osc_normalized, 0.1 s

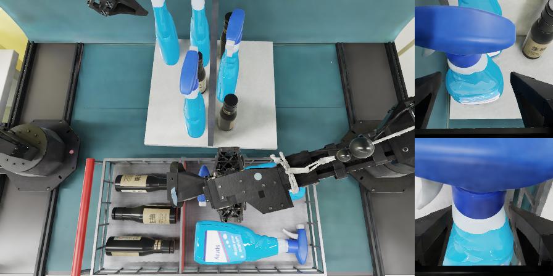R -79 -57 108, 18 -20 -96, 98 4 17, 46. L 305 151 268, 0 -76 -65, -100 3 -3, 63. Camera -140 5 688, 28 1 -96, 0 -100 0

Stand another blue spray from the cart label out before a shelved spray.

[0.004, -0.044, 0.125, 0.001, 0.004, 0.003, 0.97, 0.000, 0.000, 0.000, 0.000, 0.000, 0.000, -0.99]
